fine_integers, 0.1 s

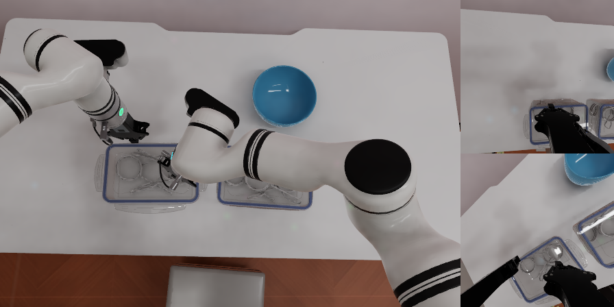R 312 85 78, 5 23 -97, -50 -84 -22, 0. L 384 176 94, -2 -6 -100, 1 -100 6, 0. Camera 160 -8 846, 25 -2 -97, 2 -100 3
31221,8514,7801,-28065,7573,143,0,38362,17608,9351,30781,211,-252,0

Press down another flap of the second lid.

31221,8514,7801,-28065,7573,143,0,34890,18288,9819,30477,71,169,0
